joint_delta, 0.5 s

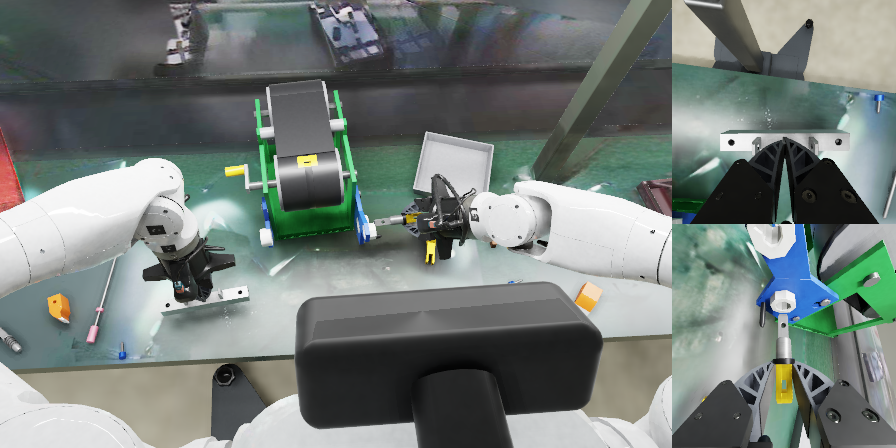R joints -31 -35 -9 -90 9 3 14, 473 -125 85, 44 55 -71, 82 8 57, 16. L joints 13 -33 21 -93 25 -40 -57, 339 273 72, -17 -2 -99, -14 99 0, 6. Camera 11 48 872, 50 -3 -87, -5 -100 0

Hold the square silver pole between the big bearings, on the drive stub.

R500500500500500500500484 L496504498495498498497494
